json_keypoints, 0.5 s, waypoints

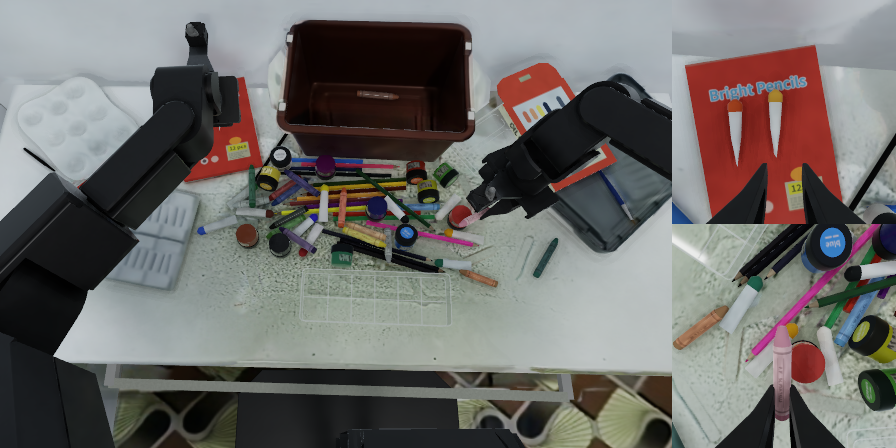R 396 -183 63, -19 33 -93, 85 52 1, 9. L 562 235 74, 42 2 -91, 6 -100 1, 23. Camera 138 47 731, 33 -1 -94, 0 -100 1
{"right": {"points": [419.2, -222.1, 173.7, 383.9, -190.6, 62.4, 408.6, -175.4, 62.7]}, "left": {"points": [511.9, 232.7, 183.0, 563.3, 213.2, 74.2, 560.6, 256.0, 73.6]}}

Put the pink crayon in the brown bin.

{"right": {"points": [457.0, -202.0, 272.9, 439.7, -159.2, 161.5, 462.2, -152.7, 163.0]}, "left": {"points": [511.9, 232.6, 182.8, 563.2, 212.3, 74.0, 560.4, 256.5, 73.4]}}
